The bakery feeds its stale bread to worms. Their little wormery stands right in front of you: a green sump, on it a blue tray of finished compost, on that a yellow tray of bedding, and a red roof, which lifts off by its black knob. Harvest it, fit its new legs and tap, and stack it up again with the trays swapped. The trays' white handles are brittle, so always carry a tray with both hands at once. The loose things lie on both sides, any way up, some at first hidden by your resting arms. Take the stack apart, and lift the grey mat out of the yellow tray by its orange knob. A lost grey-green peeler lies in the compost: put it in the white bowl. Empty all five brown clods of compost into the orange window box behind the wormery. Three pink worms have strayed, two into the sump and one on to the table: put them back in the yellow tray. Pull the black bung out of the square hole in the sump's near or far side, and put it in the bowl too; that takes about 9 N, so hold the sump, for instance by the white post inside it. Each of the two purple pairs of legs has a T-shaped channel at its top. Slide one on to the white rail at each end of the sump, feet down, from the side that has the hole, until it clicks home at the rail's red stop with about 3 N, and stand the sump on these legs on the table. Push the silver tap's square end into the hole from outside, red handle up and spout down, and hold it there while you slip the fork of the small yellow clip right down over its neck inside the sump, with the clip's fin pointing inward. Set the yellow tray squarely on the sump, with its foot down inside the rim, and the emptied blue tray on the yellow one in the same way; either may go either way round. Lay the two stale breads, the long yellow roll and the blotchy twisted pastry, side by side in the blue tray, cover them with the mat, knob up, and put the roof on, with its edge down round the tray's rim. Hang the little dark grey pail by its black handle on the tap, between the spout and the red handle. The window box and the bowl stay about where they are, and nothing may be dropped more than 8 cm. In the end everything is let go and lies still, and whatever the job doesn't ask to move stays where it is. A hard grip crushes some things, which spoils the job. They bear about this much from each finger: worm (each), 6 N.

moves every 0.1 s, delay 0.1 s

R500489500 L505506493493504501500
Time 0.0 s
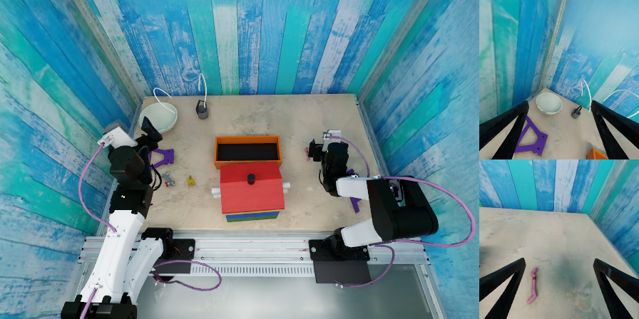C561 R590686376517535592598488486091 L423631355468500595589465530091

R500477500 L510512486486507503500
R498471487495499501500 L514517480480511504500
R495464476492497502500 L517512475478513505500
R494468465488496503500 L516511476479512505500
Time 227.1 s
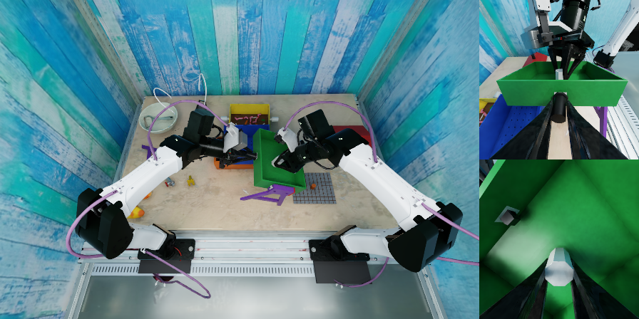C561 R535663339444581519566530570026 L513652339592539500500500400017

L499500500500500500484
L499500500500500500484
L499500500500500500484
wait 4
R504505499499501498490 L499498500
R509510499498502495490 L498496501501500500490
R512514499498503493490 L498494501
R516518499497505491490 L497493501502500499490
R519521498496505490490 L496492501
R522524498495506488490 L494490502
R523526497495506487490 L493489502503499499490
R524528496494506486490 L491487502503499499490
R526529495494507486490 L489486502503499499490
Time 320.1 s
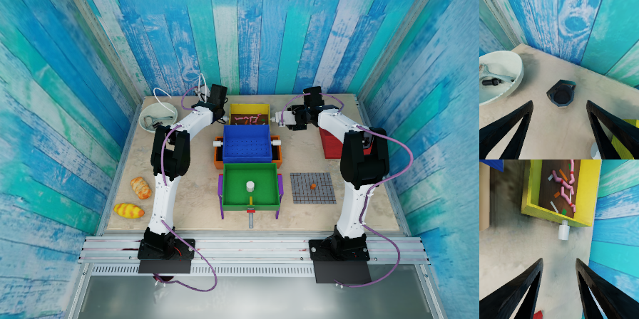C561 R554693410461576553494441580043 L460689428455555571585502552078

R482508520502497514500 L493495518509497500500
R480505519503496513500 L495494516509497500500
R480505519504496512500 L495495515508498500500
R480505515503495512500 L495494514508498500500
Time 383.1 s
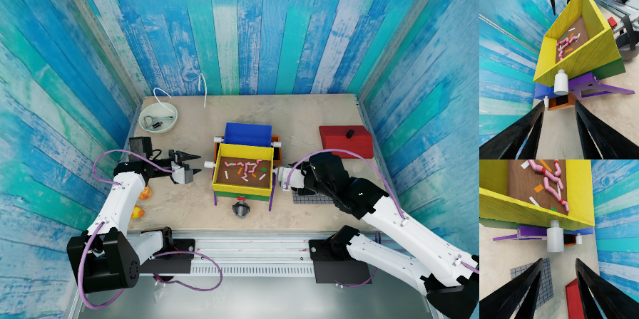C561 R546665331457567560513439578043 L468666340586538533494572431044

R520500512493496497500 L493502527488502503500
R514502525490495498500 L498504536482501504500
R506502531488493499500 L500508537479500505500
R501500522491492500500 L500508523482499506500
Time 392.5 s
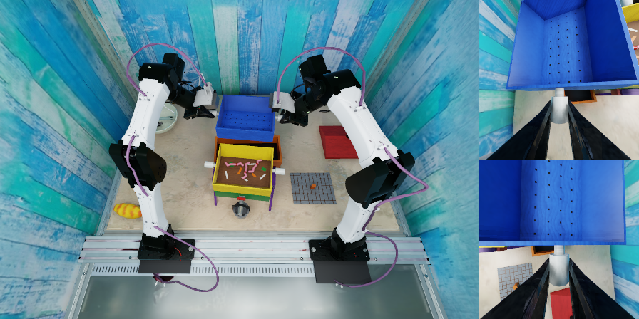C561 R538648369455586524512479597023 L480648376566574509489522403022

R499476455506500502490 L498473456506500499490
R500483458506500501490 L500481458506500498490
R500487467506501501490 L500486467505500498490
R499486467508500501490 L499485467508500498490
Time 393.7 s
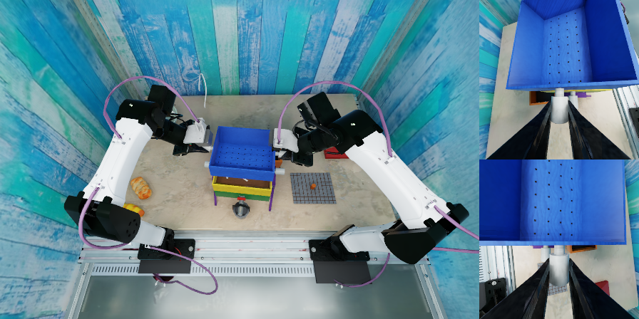C561 R536649335455587522512482598023 L478649342566575507488519403022

R500500492509500502490 L501498490508499498490
R500497495510500502490 L502495494509500498490
R500497498510500502490 L502494497509499498490
R500497501510500502490 L502495500509499498490
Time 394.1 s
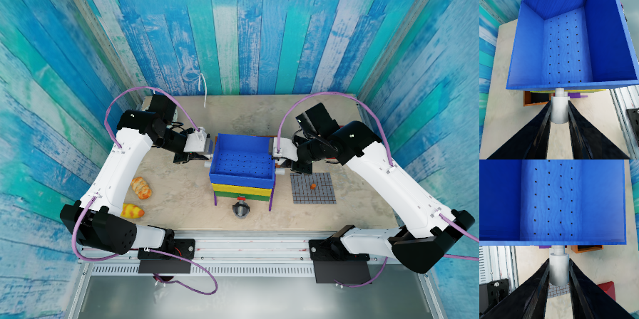C561 R536652332455587522512482598023 L478652339566575507488519403022

R500497503509500502490 L501495501508499498490
R500497504509500502490 L501495502508499498490
R500498504509500502490 L501496502508499498490
R500497503509500502490 L501495502508499498490
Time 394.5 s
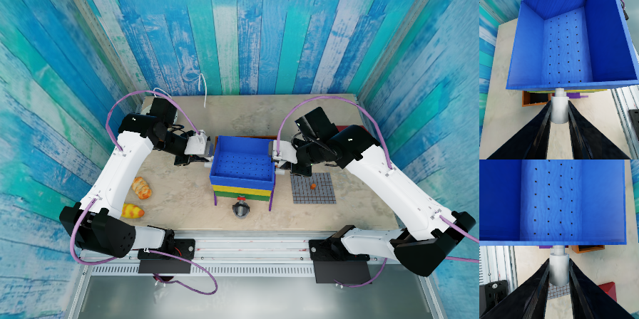C561 R536654332455587523512481597023 L478654338566575508489521403022

R500495503508500502490 L502494502507499498490
R500495503507500502490 L502493501506499498490
R500494503506500502490 L502493501505499498490
R500494503506500502490 L502493501505499498490
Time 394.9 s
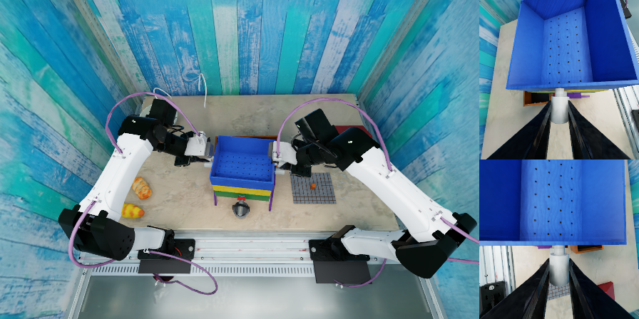C561 R536654332456586524512479597023 L478654339566574509489522403022

R500494502506500502490 L502492501505499498490
R500494502506500502490 L501493501505500499490
R500494502505500502490 L501492501504500499490
R499493502504500502490 L501493501503500498490
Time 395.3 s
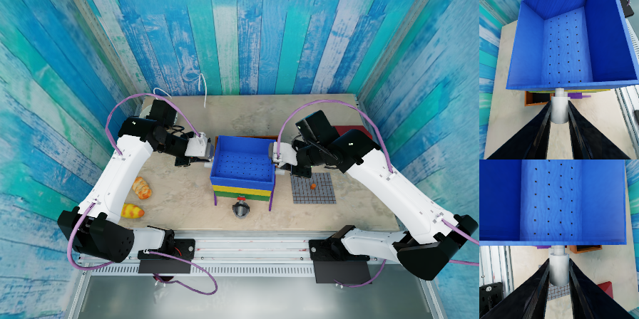C561 R537655332455585526512476596023 L478654339566574511488525404022

R499494501503500501490 L500494500
R499495501 L501495500
R499496501 L501496500
R499496501 L502497499
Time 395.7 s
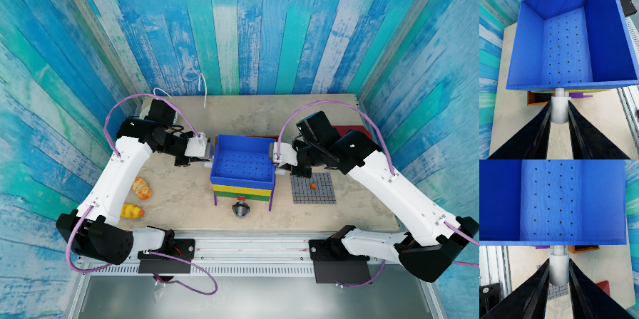C561 R536654332455585528512475596023 L478653339566574513489526404022

R499497501 L502497499
R499497501 L502497499
R499497501 L502497499
R499497501 L502497499
R499497501 L502497499
R500497501 L502497499
R499497501 L502497499
R499497501 L502497499
R499497501 L502497499
R499497501 L502497499
R499497501 L502498499
R499497501 L502498499
R499498501 L501498499
R499499501 L501499499
R499501501 L501501499
R499503501 L501503499
R499505501 L501505499
R499508501 L501508499
R498510501 L500510499
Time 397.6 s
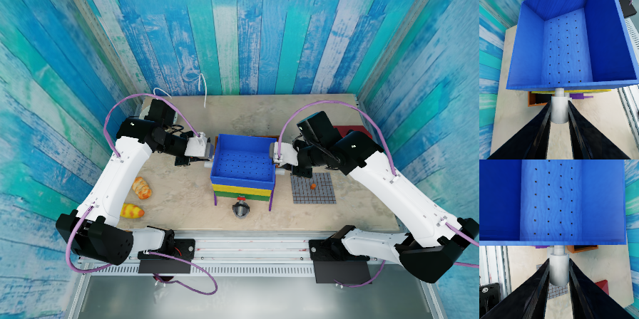C561 R537653332455585529512474596023 L479652339567573513488527404022

R498514501 L500514499
R497516501 L499516500
R497514502 L499514500
R497512502 L499511500
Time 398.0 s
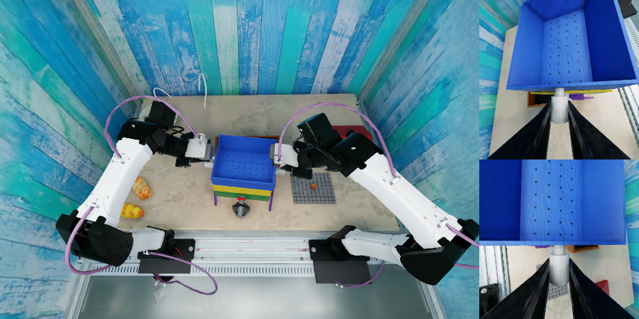C561 R537655332455584529512473596023 L479654339568573513488528405022

R497510501 L499510500
R497510501 L499510499
R497510501 L499510499
R497510501 L499509499
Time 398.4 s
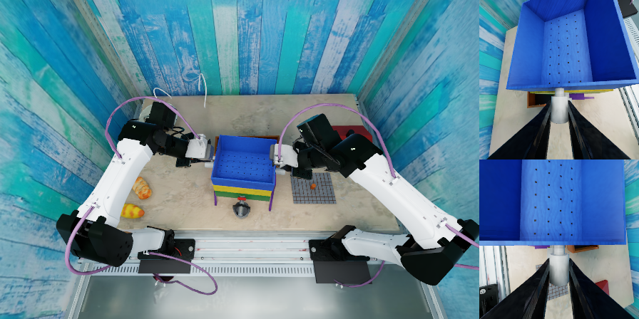C561 R537655332455584530512473595023 L479655339568572513489528405022

R497508501 L499508499
R497508501 L499508500
R497507501 L499507500498499502490
R498507501 L498507501498499502490
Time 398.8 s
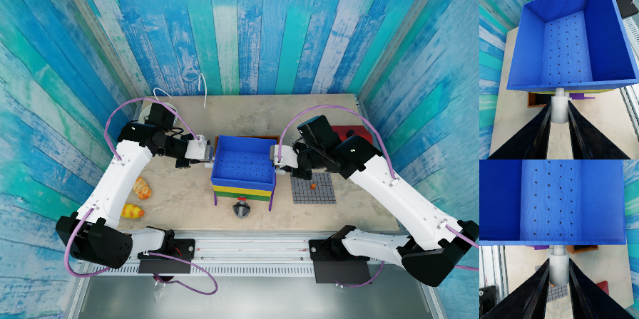C561 R537656332454584530512472595023 L479655339569572514489529405022

R498507501 L499507501498499502490
R498507501 L499507501498499502490
R498507501497500500522 L499507501498499502523
R498507501497500500522 L499507501498499503523
R499507500497500500519 L498507501498499503520
R504510497496501497500 L495508503499498506500
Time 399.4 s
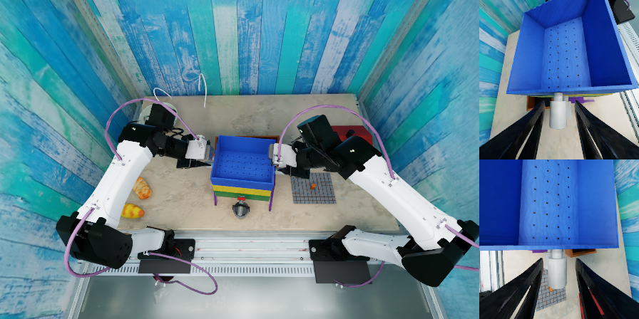C561 R535654333450581532512470595043 L480654338571569512489528405044

R507511495495501495500 L493508503499498506500
R507509495495501495500 L494508503499498506500
R508503494496501496500 L492504503499498506500
R510497493497501497500 L492498501500498505500
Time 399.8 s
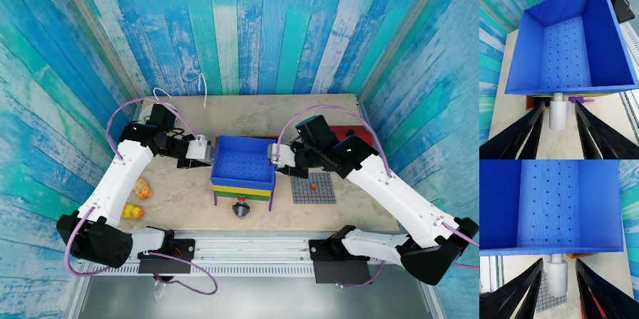C561 R535657333452583529511473596043 L480656339569571512489527404044

R510491493498501497500 L492492499500499503500
R510486494 L492486499
R516473491 L483477495
R522465488 L473471493
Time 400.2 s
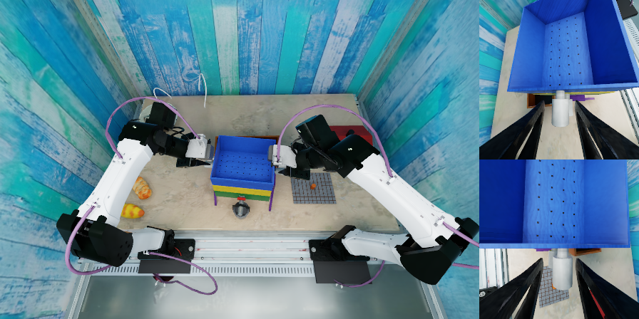C561 R536655332453584528511475596043 L478653339568572513489528405044

R528459484 L470481490497492501500
R530458480 L474494484494486499500
R534481480498502500500 L480505480492484498500
R538504481496505500500 L482505481492482497500
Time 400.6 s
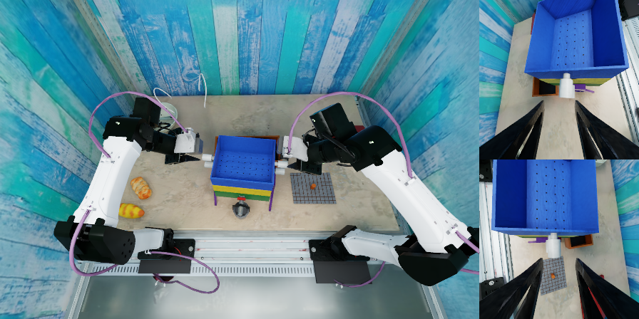C561 R543644331454583531516473595043 L470650339566573520500526403044

R539522483494508500500 L484503487494482497500
R534532487493509500500 L484505491494482498500
R528534492494509502500 L484505494496482498500
R524533496496509503500 L484505497497482499500
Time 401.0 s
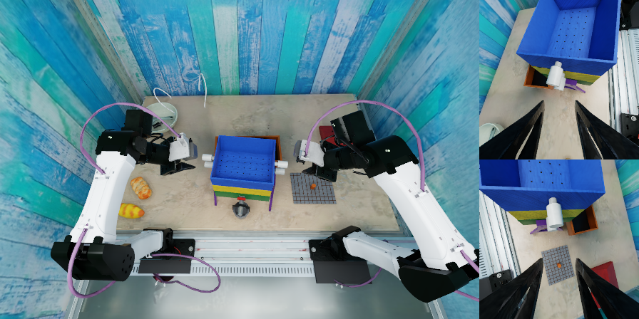C561 R556654328458586529528482594043 L466653335564573524517517403044

R515520500500506503500 L487502499499486499500
R514517503502506504500 L486502499500485500500
R515519505503508504500 L485503500499484500500
R521528505501511504500 L483504498499482500500
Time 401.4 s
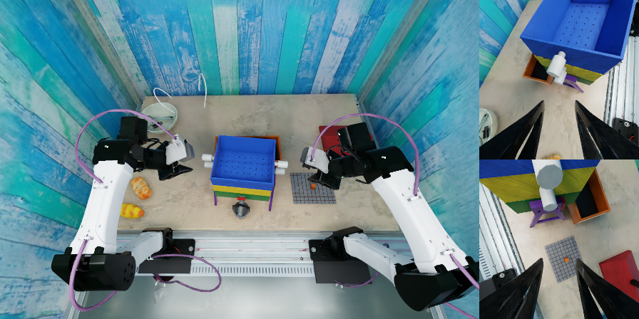C561 R562664328460587528539489591043 L463655333562573530531513406044

R515519504502507503500 L486501500500486500500
R515518506502507503500 L485502500500485500500
R516520507503508503500 L484503500499484500500
R520528506501510503500 L482506499499482500500
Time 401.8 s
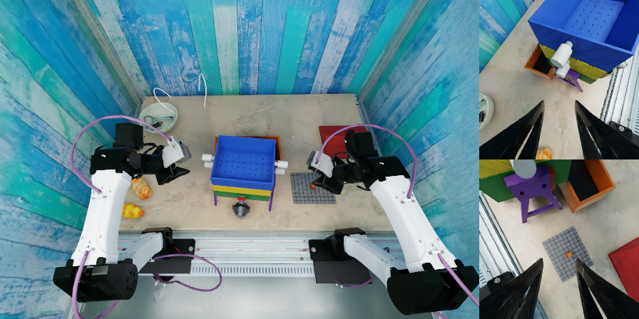C561 R569674328461587529551493586043 L459657332558573536544509411044

R515520505502507502500 L485503499500486501500
R515519507503507502500 L485503500500486501500
R516521508503508502500 L484503500500484500500
R521530507501510502500 L481505499499482500500
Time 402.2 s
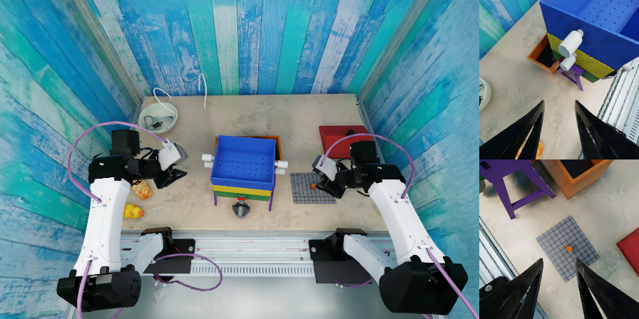C561 R575684329464588531561497579043 L456659331554574541556505417044

R515520506501507502500 L485502500500486501500
R513521509501507502500 L483503500499483501500
R512522510501507502500 L480506499498480500500
R510520507501506502500 L481506499499482501500
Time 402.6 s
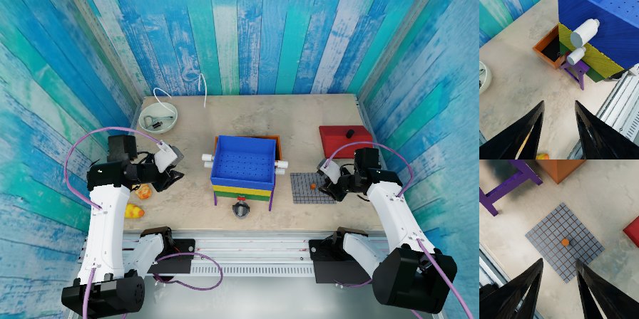C561 R580693329465588532569500573043 L452661330548575545568501427044

R505517508502504501500 L479505498499480501500
R500513511504501501500 L477506498498477501500
R498512511503501501500 L475508497497475500500
R497509509 L476508498498476500500
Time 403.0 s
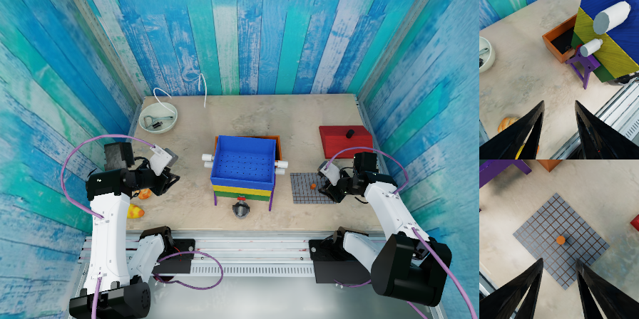C561 R582699331466588533571501570043 L447664328539577550581496442044

R497504508 L479506499499479501500
R496501505 L483503501500485502500
R497501503 L485501502501487502500
R497500501 L485501502501488502500
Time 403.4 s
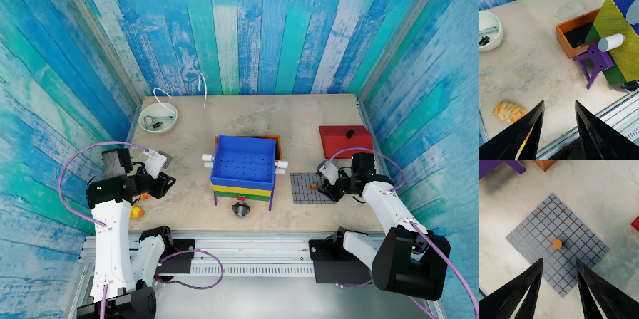C561 R581700333466587535572500570043 L444667327533579552589493455044

R497500500 L484501501501488502500
R497500499 L484501500501488502500
R497500499 L484501500501488502500
R498501499 L487501500501490503500
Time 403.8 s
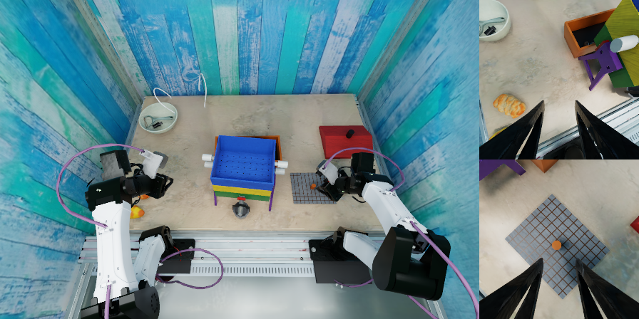C561 R581700333466587535572500570043 L441668326528580554593491465044

L490499501502492503500
L491498502502495503500
L493498502503497504500
L493497503503497504500
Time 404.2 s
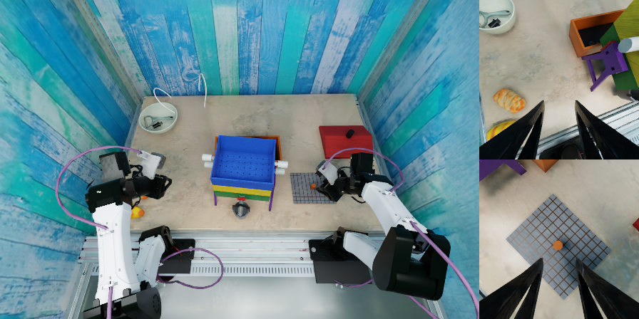C561 R581700333466587535572500570043 L440669326526580554595490469044

L493497503503497504500
L495497502503498503500
L497498502502499502500
L498499501
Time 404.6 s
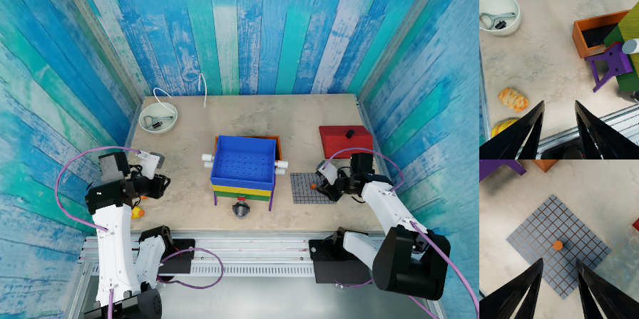C561 R581700333466587535572500570043 L438668326523580556595493471044

hold
hold
L493504498498493499500
L486509495496485498500
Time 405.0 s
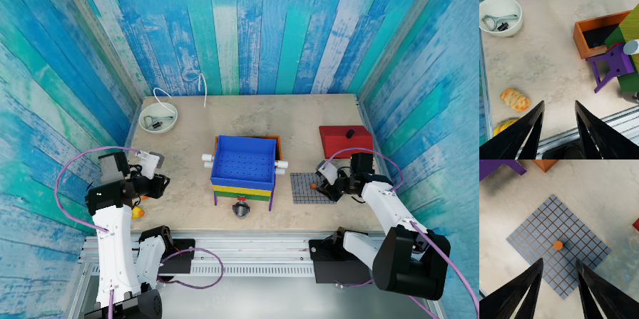C561 R581700333466587535572500570043 L438668326522580556596494472044

L480512493495478497500
L478512492494475497500
L478512493494473497536
L477512493494473497536
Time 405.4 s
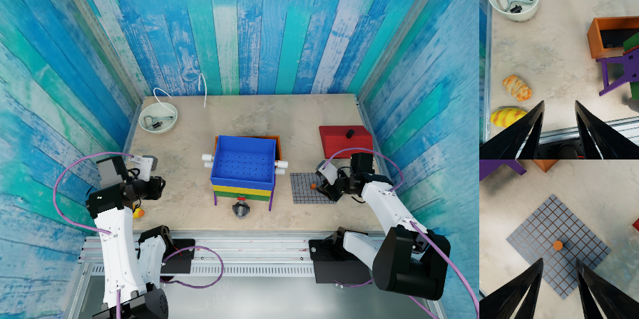C561 R581700333466587535572500570043 L432672324511582556599490495061

L476513492494472497519
L475512492494471497500
L476512492494472498500
L476512492494472498500
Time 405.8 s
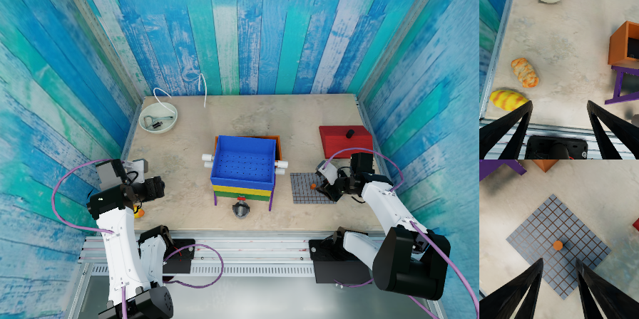C561 R581700333466587535572500570043 L426676322500586551597487522079

L475512492494471498500
L475512491494471498500
L475513492493471497500
L475514491493471497500
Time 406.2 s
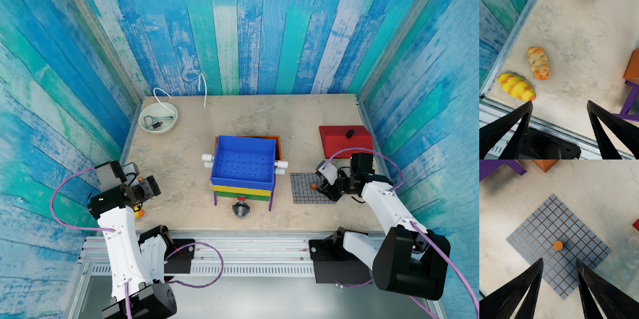C561 R581700333466587535572500570043 L419679319488589545587487548079

L474514491493471497500
L475514490493471498500
L475513490493471498500
L475514490493472498500
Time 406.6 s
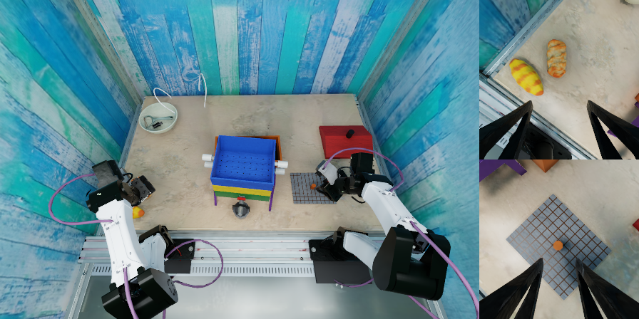C561 R581700333466587535572500570043 L413684317481592534570488571079

L475514489493471498500
L475514489492471499500
L476513489492472499500
L476513488492471499500
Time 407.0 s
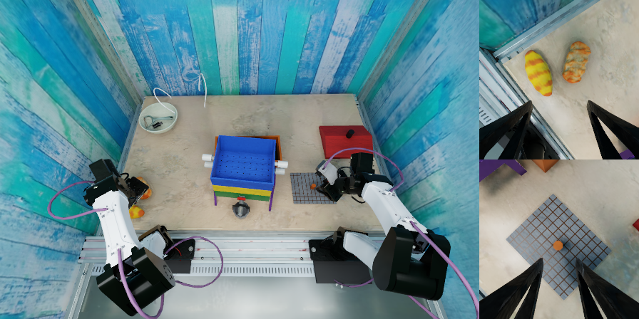C561 R581700333466587535572500570043 L406689315477595521547492588079

L476512489493472499500
L478511491494474500500
L482508493495479501500
L486506495497486502500
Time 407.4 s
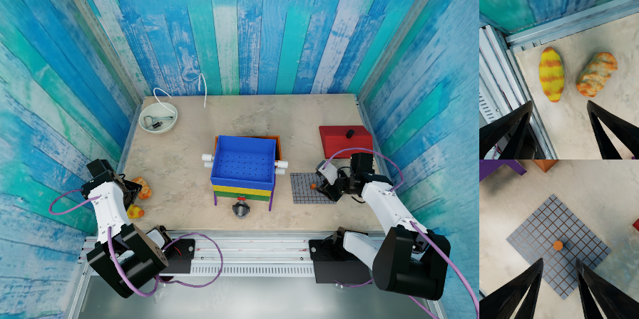C561 R581700333466587535572500570043 L400694313476597509524497597079

L489505496498492502500
L491507496498496502500
L493510495497498501500
L496509494496498500500
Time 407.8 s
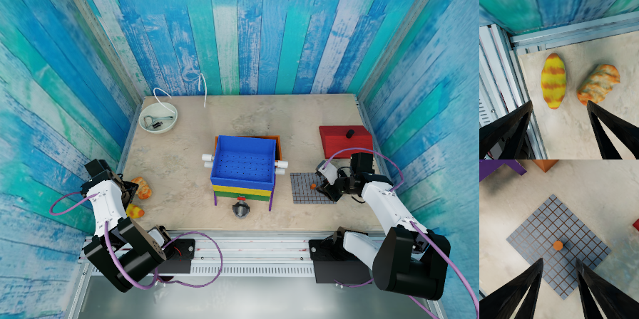C561 R581700333466587535572500570043 L398695313474596509518496598079

L496508494496499500500
L497509495496499500500
L497509494496499500500
L499508493496500499500
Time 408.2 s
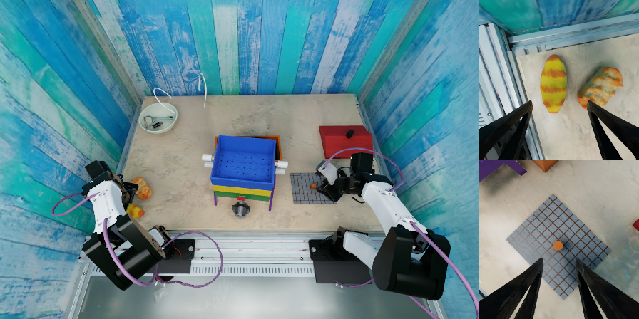C561 R581700333466587535572500570043 L397697313474596508517496598079

L498504494496500500500
L499503494496500500500
L500503494496500499500
L501503493496500499500
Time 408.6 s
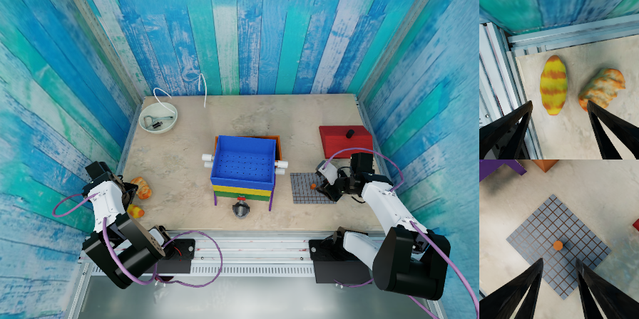C561 R581700333466587535572500570043 L396698313473596509516496599079

L501503494496500499500
L501502495496501499500
L501502495497501499500
L502501496
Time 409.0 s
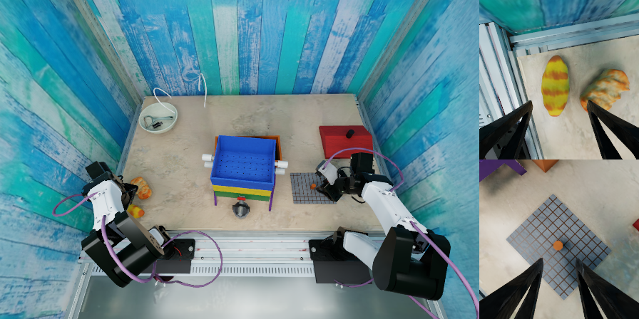C561 R581700333466587535572500570043 L396698313474596506516498599079

L502499497
L502499498
L502499498
L502499499
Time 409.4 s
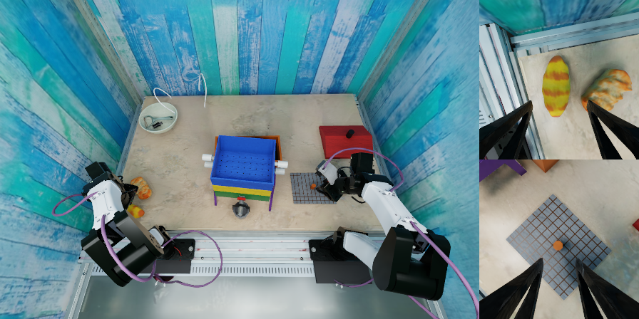C561 R581700333466587535572500570043 L396698312473596506517499599079

L502499499
hold
hold
hold
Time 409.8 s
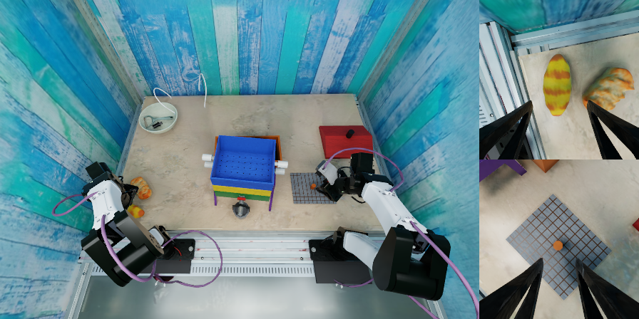C561 R581700333466587535572500570043 L396699312474596505517499599079

hold
hold
L497508499501501501500
L495516498
L494521497501502501500
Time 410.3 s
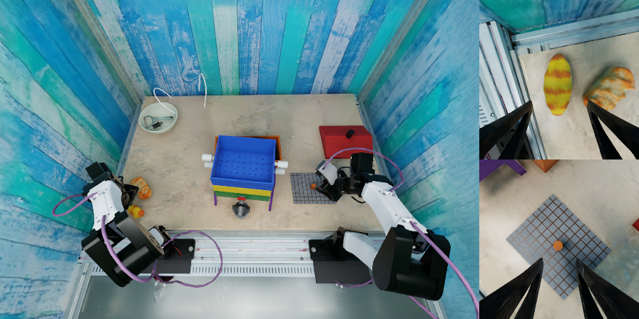C561 R581700333466587535572500570043 L397700310475597504517501599079

L491518501502503502500
L489515507503503502500
L489513509504503502500
L491514509504503502500
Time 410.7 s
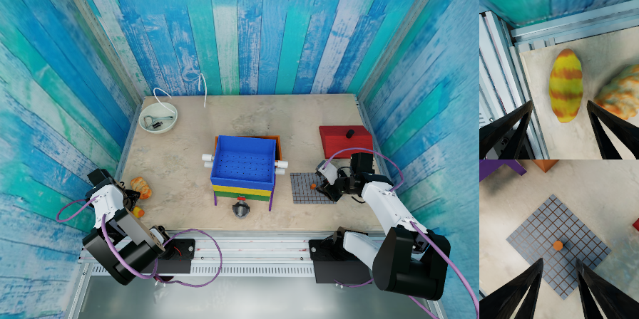C561 R581700333466587535572500570043 L396705309475597503519502598079

L492513509504503501500
L493512510504502501500
L493511510504502501500
L494512509504502501500
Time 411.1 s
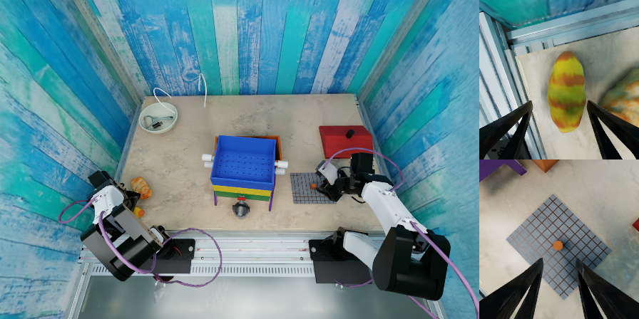C561 R581700333466587535572500570043 L395707309474596503520502598079

L495509508504502500500
L495507508504501500500
L496505508504501500500
L497505509504501500500
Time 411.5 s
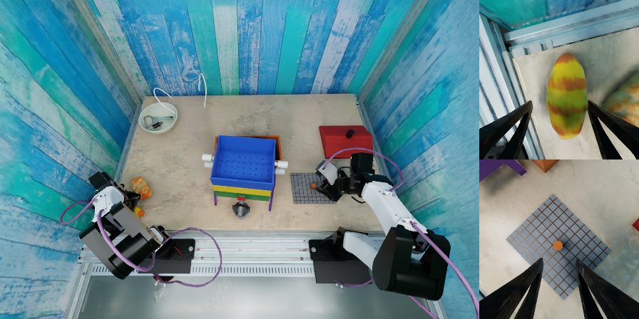C561 R581700333466587535572500570043 L394708309473596504521502598079

L498505508503501499500
L498505508503501499500
L499504506503501499500
L499502505
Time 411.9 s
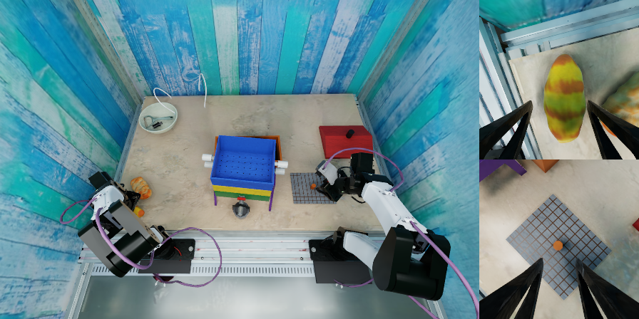C561 R581700333466587535572500570043 L394709310474596505521501598079

L499501503
hold
hold
hold
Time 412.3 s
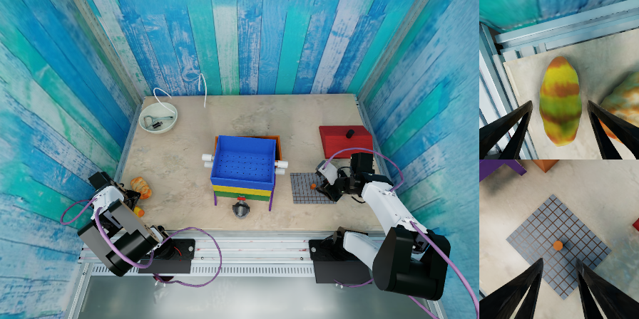C561 R581700333466587535572500570043 L393710311474596508522498598079

hold
L501500499499499500460
L501500499499499500460
L500500499500499500460
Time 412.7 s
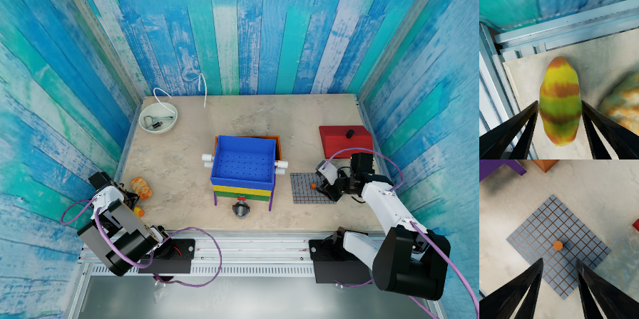C561 R581700333466587535572500570043 L393710311474596508522498598047

L500500499500499500460
L501500499500499500460
L500500499500499500460
hold
